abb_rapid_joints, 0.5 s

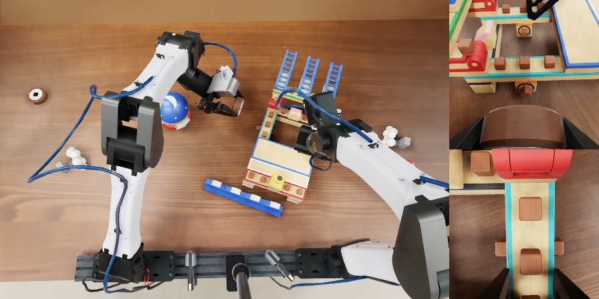R joints 12 90 49 -34 9 31, 302 -214 54, 27 -11 -96, -35 -94 1, 31. L joints -16 145 122 -77 58 101, 400 -11 98, -32 -80 -51, -93 37 0, 51. Camera 61 29 780, 30 -1 -95, -2 -100 0
T_ROB_R: MoveAbsJ [12.2,90.2,48.7,-34.2,9.1,31.0], vmax, fine, tool0;
T_ROB_R: g_MoveTo 31.2;
T_ROB_L: MoveAbsJ [-15.6,145.0,122.3,-77.4,57.9,101.2], vmax, fine, tool0;
T_ROB_L: g_MoveTo 50.8;

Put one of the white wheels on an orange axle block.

T_ROB_R: MoveAbsJ [11.7,87.1,48.4,-33.8,8.8,31.3], vmax, fine, tool0;
T_ROB_R: g_MoveTo 0.0;
T_ROB_L: g_MoveTo 10.1;
